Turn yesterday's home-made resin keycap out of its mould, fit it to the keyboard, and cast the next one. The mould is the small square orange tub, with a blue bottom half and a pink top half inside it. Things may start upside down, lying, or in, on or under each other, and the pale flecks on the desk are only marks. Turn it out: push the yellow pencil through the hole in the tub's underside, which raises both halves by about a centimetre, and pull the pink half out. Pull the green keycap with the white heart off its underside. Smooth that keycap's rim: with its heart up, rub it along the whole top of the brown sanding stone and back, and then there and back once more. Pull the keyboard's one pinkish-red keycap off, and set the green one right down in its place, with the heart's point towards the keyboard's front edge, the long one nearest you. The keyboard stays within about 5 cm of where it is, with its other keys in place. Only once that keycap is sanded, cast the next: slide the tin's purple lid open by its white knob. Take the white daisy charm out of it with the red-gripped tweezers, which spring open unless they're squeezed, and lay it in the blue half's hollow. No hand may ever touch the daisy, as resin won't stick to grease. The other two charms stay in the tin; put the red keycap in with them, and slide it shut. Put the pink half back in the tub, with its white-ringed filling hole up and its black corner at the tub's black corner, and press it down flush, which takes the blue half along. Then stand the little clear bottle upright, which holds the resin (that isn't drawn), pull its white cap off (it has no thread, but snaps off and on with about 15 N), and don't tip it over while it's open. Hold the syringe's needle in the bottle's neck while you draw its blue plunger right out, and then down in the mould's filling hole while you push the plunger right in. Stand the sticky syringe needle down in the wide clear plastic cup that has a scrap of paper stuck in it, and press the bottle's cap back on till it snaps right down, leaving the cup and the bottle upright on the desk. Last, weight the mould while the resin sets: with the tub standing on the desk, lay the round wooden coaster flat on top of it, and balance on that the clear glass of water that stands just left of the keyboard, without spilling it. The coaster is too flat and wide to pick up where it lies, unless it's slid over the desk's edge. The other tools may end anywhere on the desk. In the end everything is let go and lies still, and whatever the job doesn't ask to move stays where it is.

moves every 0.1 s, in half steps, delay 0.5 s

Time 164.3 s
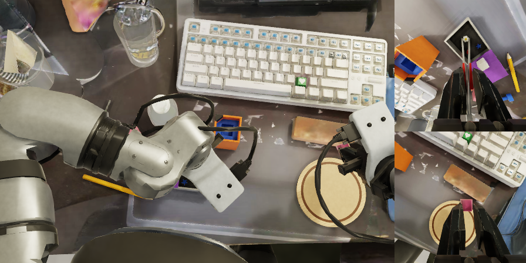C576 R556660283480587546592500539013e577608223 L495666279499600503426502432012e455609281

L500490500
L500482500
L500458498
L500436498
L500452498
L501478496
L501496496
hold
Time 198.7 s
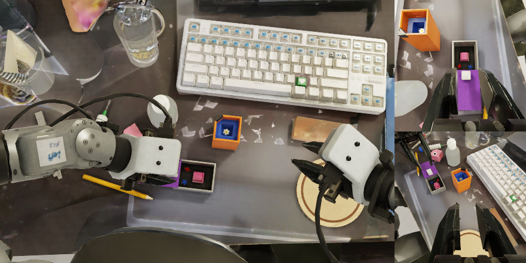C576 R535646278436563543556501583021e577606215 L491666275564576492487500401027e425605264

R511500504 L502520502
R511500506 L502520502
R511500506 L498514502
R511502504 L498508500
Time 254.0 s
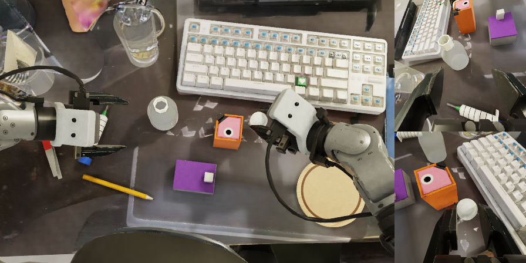C576 R524671297433562541552500586027e568626236 L471663293582556511492530405063e419611253

R506506497 L482498489522532523500
R506506497 L480498491520532523500e497496496
R506506497 L480500491520532523500
R506506497 L483496494522530523500
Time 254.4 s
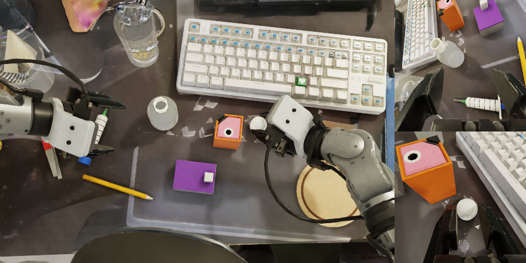C576 R525677297433562541551499586027e565630236 L469661291576565504470539413063e419608254

R506508497 L483498494524532523500
R506506497 L481500493522532523500
R506506499 L481504493522532523500
R504504497 L481504493522532523500
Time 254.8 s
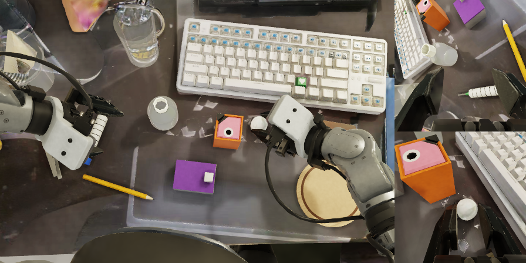C576 R525677297433562541552499586027e565630236 L466661289568574498451544425063e419607254

R504506499 L481506493522532523500
R504504499 L483506493522530523500
R504504499 L483506493522530523500
R504504497 L483506494522532523500
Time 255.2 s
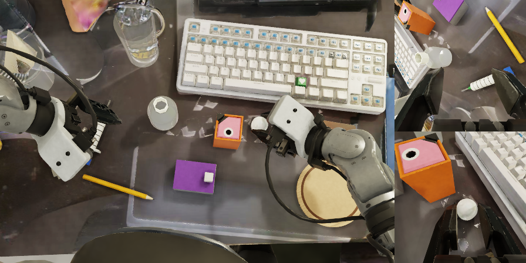C576 R525677297433562541552499586027e565630236 L464661288556583496430544445063e419605254

R504504497 L481508497522532523500
R504504499 L481510495522532523500
R504504497 L481512495522530523500
R504506497 L483512494521532521500
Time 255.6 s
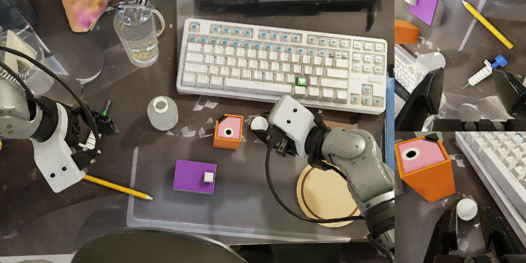C576 R525677297433562541552499586027e565630236 L461662286543590497415540466063e419604254

R504504499 L481512495522530523500
R504504499 L481512495522530523500
R504504497 L487508496514520514500
R504504497 L488508498514518514500
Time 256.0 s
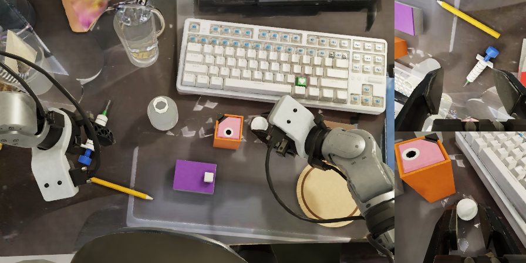C576 R525677297433562541552499586027e565630236 L459664285531595501405531489063e419603253

R504504497 L485508496515520516500
R504504499 L487508496514518514500
R504504499 L485508496515520516500
R504504499 L485508496517522518500
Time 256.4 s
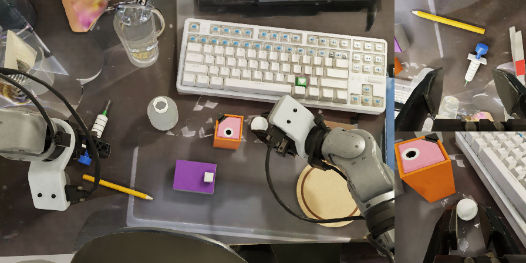C576 R525677297433562541552499586027e565630236 L456665283520598508402520509063e418602252

R504504497 L487508496512520514500
R504504497 L490506498507510509500
R504504499 L492504499
R504504499 L495504497
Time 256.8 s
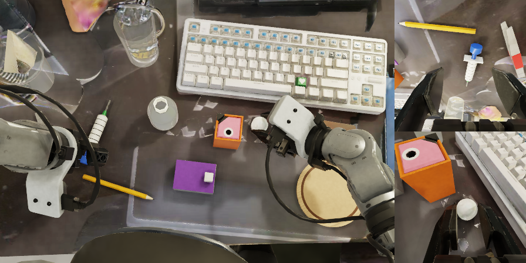C576 R525677297433562541552499586027e565630236 L455667283513598514403510524063e418601251

R504504497 L493502497
R504504499 L493502497
R504504499 L495504497
R504504497 L495504497
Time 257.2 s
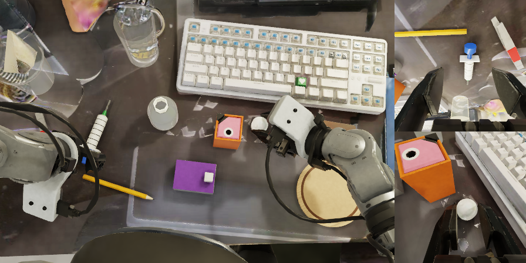C576 R525677297433562541552499586027e565630236 L454667283509598520406501534063e418601251

R504504499 L495504497
R504504499 L495504497
R504504497 L495504497
R504504499 L495504497
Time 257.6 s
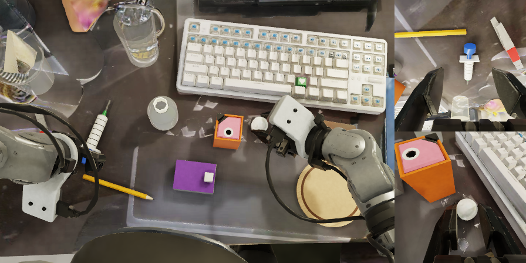C576 R525677297433562541551499586027e565630236 L453667282508597521406501535063e418601251

R504504499 L496502499
R504504497 L495502497
R504504499 L495502497
R504504499 L496502499
R504504497 L497504496
R504504499 L497504496
R504504499 L497502496
R504504499 L498502498
R504504499 L497502496
R504504499 L496502499
R502504500 L498502498
R502504500 L496502499
R502504498 L496502499
R502504498 L498502498
R502504498 L491522497498498500472
R502504498 L487536494498498500472
R502504498 L485544494500496500484
R502504498 L488536498
L492526499
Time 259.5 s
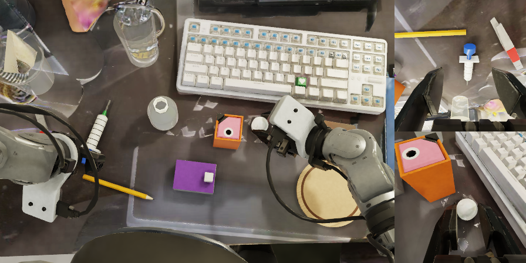C576 R525677297433562541551499586027e565630236 L453667282508597521406501535063e418601251

L494522499
L493522497
L495522497
L495520497
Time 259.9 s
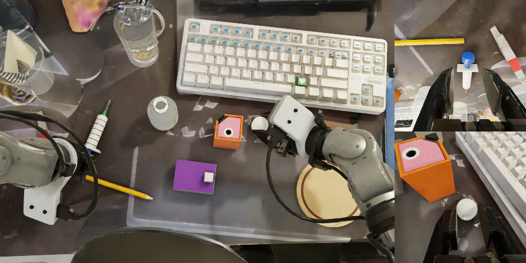C576 R525677297433562541551499586027e565630236 L452673281508598520406501534036e418603250

L495520497
L495520497
L497514496
L497508496
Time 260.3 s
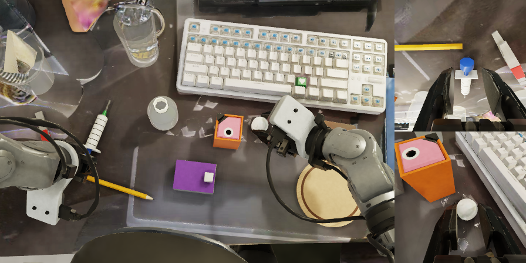C576 R525677297433562541551499586027e565630236 L451676282509597521406501533036e418605251

L497504496
L497504496
L497504494
L497504494
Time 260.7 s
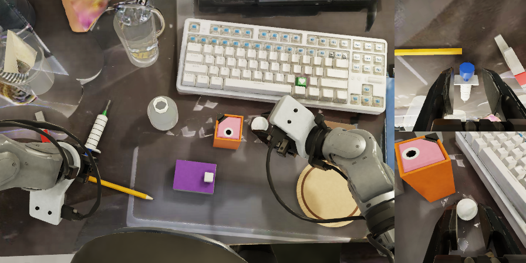C576 R525677297433562541551499586027e565630236 L451679282509597521406501533036e418607251

L497504494
L497504494
L497504494
L497504494
L497504496
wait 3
R500500500500500502514 L500500500498500500463
R500500500500500502514 L500500500498500500463
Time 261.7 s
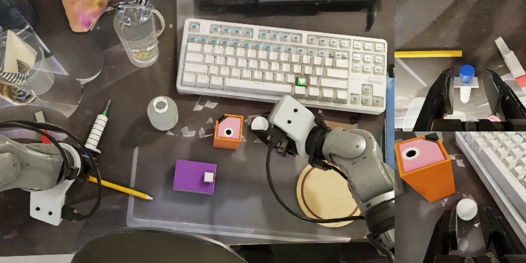C576 R525677297433562541551499586027e565630236 L451679281508597521406501533036e418607251

R500500500500500502512 L500500500498500500478
R493488507507498503500 L500500500500500500482
R493488507507498503500 L500500500500500500482
R493488507 L500500500500500500482
R493488507
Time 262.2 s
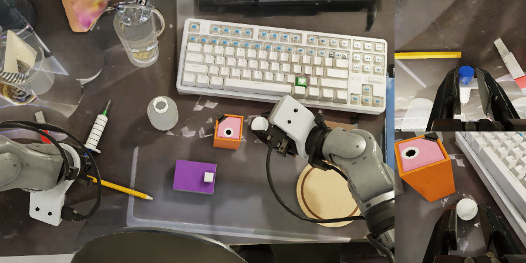C576 R525677297433562541551499586028e565630236 L451680281508598521406501533022e418607251

R493488509
R493488509
R493488507
R493488507
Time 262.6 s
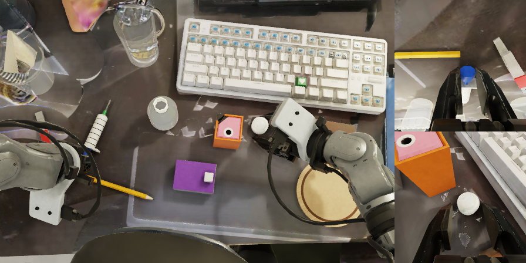C576 R527679296434564540553501585039e565630236 L451680282508598520406501533019e418607251

R493488507 L502470500498496498490
R493488507 L504440499495494497490
R493488507 L512418498495492493490
R493488507 L516444498495496493490
R493488507 L522460501489488483490
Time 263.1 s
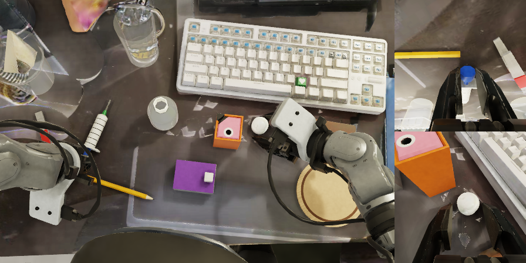C576 R527679296434564540553501585039e565630236 L451680282508598520406501533019e418607251

R493488507 L525466506483478478490
R493488507 L526462512480468473490
R495488507 L528464512477466471490
R495490507 L528466512477466469490
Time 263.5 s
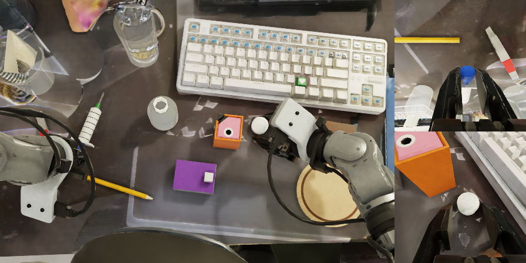C576 R527679296434564540553501585039e565630236 L451671282508598519405502530019e417602250

R495490507 L530464514477466469490
R497490507 L530464514477466471490
R497490507 L530464514477466471490
R497460505505500503500 L528468512480470473490
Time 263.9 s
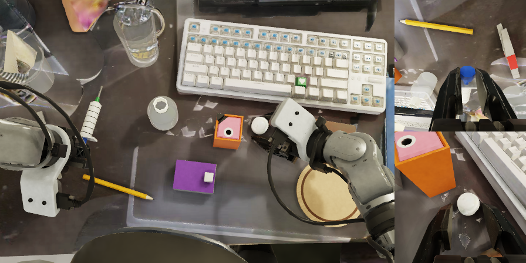C576 R526679296434563540552501585039e565630236 L454665283517598511403515517019e418600251

R496430503509500507500 L526470512482474474490
R492412499510498511500 L524472511485478478490
R487412496517498522500 L524468513484474474490
R487416492525498529500 L527464516482470472490
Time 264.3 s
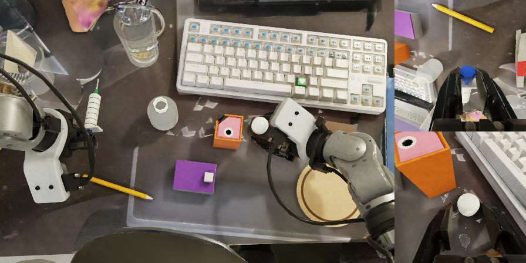C576 R526679296434563540552501585039e565630235 L458660285530595503405531494019e418601252

R476418491530500536500 L529460518479466471490
R465414497534500537500 L529460520479466471490
R447418500532504536500 L529462518479468471490
R431422500529504534500 L527462520482468472490
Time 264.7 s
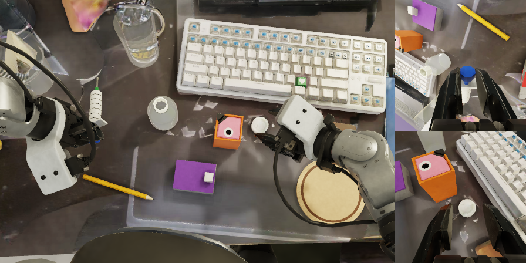C576 R527670295432560542552500585039e568627233 L462656286542591498412540476019e419601253

R441440501522504527500 L522468515487476478490
R439446501518504524500 L520470513489478479490
R433450500516506524500 L518470513489478479490
R423452498516504526500e461540496 L520470513487478478490
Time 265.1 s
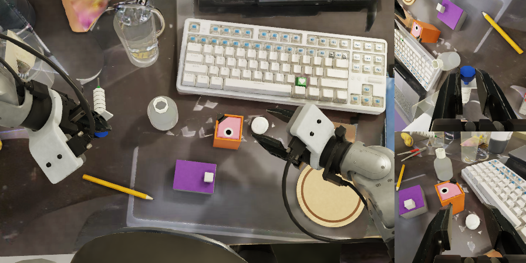C576 R523660293423540550554499584039e569628227 L465651288555583495425548455019e419601253

R422458496514504524500e453542497 L520468515487476478490
R423458498515506522500 L519468515487476478490
R424456495515506522500 L519468515487476480490
R446470492510502515500 L523464517484474476490
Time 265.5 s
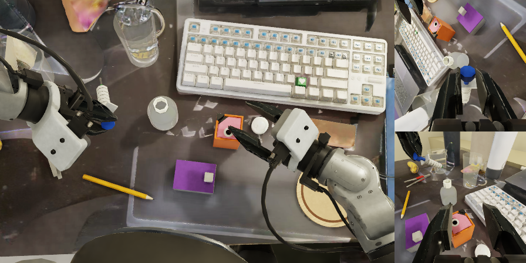C576 R513650294421521557558498582039e565632224 L469648290565576497438550440019e419601253

R472480492507498507500 L525462516482470472490
R489488492 L527458518479466471490
R489488494 L525458518479466471490
R491488493 L527458520479466471490
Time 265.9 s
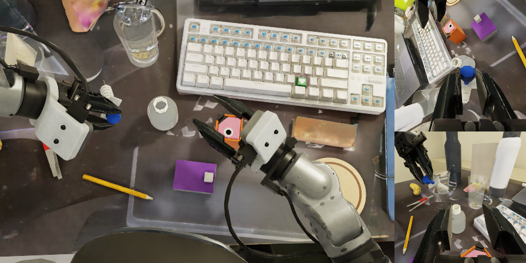C576 R500644295422505562562501578039e558638224 L471644291573569499452550428019e418601253

R491488493 L525458518479466469490
R491488493 L525458518479466469490
R491488493 L525458518479466471490
R491488493 L525460518479466471490
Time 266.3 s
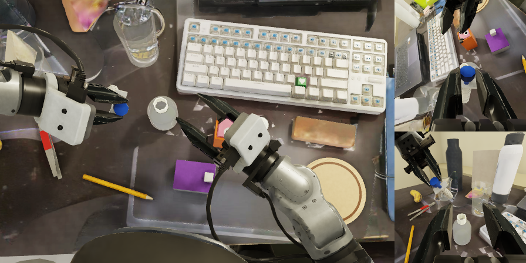C576 R496642294422501563563501578039e555640224 L475640293581559505472546416019e418600251

R491488493 L525460518479466471490
R491488493 L525458518479466471490
R491488493 L523460517480468473490
R493490495 L516468514487478480490
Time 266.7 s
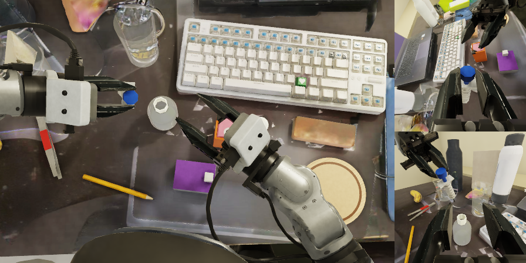C576 R496642294422500563563501578039e555640224 L479634296587546515497536407019e418598250

R495494497 L516470512489482481490
R498496498 L514470514491482483490
R498496498 L514468512491484483490
L512470510494486487490
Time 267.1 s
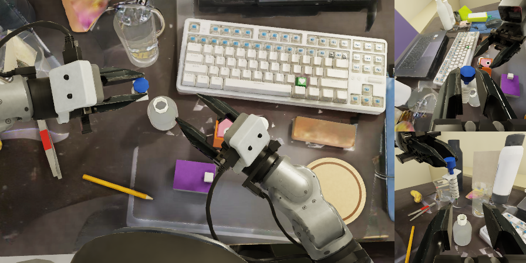C576 R496642294422500563563501578039e555640224 L483629298589536528521522405019e417597249

L510480511496486486490
L512490510496486486490
L512496510494486485490
L511496506496490488490
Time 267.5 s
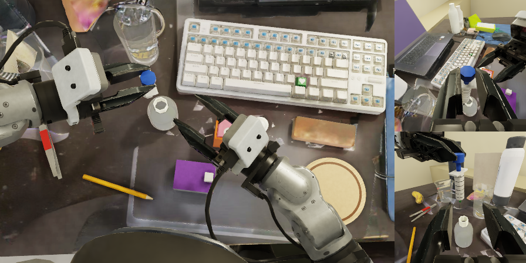C576 R495641294422499562562501578039e555640224 L486627300589530535534510406019e417596249

L507492505499494492490
L504490501
L502490502
L502490502
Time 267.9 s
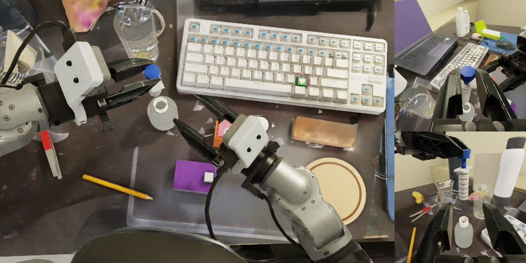C576 R495641294422499562562501578039e555640224 L487625301587527541541505409019e417597249

L503488504
L502488502
L502490502
L502490502e498508498
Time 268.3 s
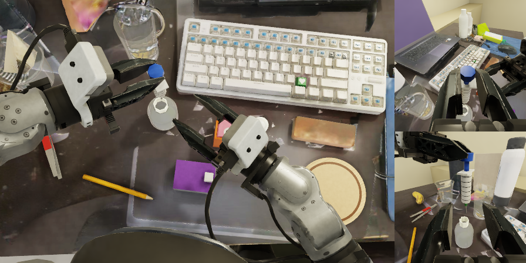C576 R495641294421499562562501579039e555640224 L488626302586525544546500411019e417598249

L503488504
L505484503
L505476507510502497490
L503484504506502499490
L503484504
L503486504
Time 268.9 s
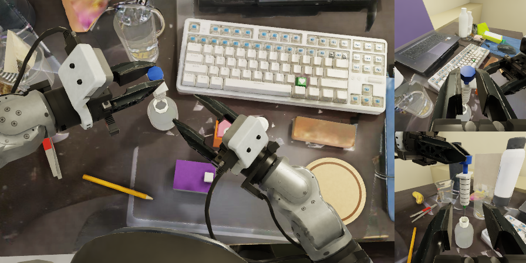C576 R495641293421499562562501579039e555640224 L487627301586525544546499411019e417598249

L503486504
L503486504
L503486504
L503484504506500497490
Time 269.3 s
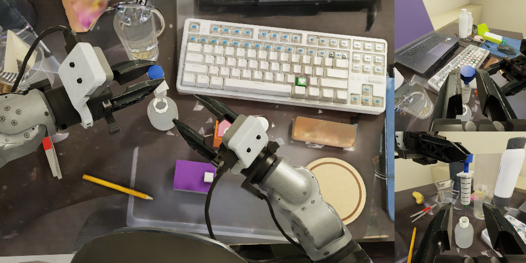C576 R495641293421499562562501579039e555640224 L488627302586525544546499411019e417599249

L503484504
L503488504
L503490504
L502490502
L500490502
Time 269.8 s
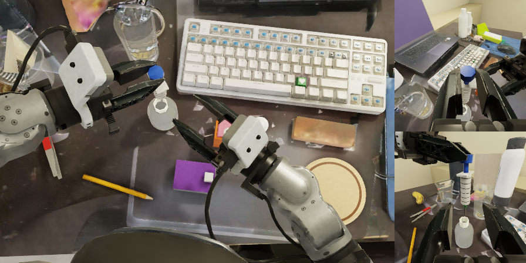C576 R495641293421499562562501579039e555640224 L488627301586525544546499411019e417599249

L500490502
L500490502
L501492504
L500492502
R497502505 L496498503500500500490
R491504507 L490504502496500499490
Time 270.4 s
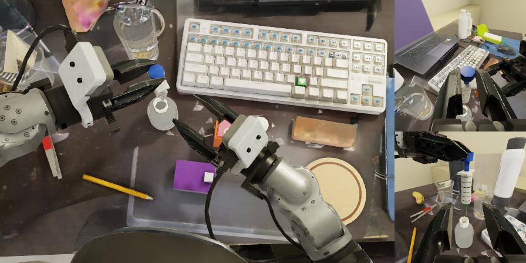C576 R495641293421499562562501579039e555640224 L488626302586524544545499411019e417599249

R490506512 L490504502
R490512514 L494500503
R490516514 L498502502
R488522516 L498510502
R485528519 L500520502
R481528519 L500524502
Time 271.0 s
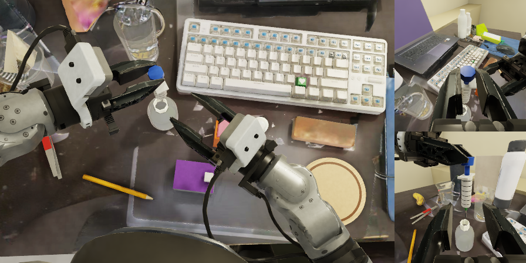C576 R494639294421497561561500579039e554641225 L487627301587525543545498411019e417599249

R481528519 L501524504
R483528519 L499522504
R488520514 L500512502
R492520511 L498510502
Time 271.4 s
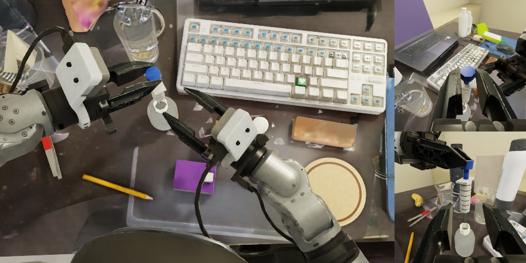C576 R492640296421497561561500579039e552641227 L487628302587525543546496411019e417599249

R492520511 L500510502
R490520512 L500514502
R491518509 L500510502
R491514507 L500504502
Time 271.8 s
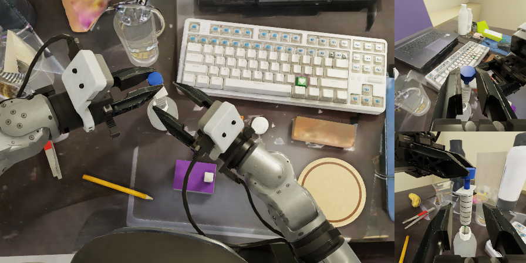C576 R487643299421497562562500579039e548643231 L487633302587525543546496411019e417603250

R489510510
R489510510
R493510507
R499510504 L502496500
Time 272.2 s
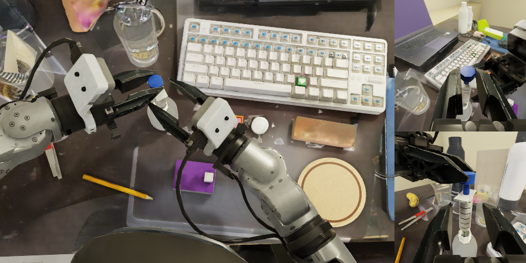C576 R486645301421498562562500579039e546643232 L487636302587525543546496411019e418604250

R500508502
R500506502
R500506502
R500506502
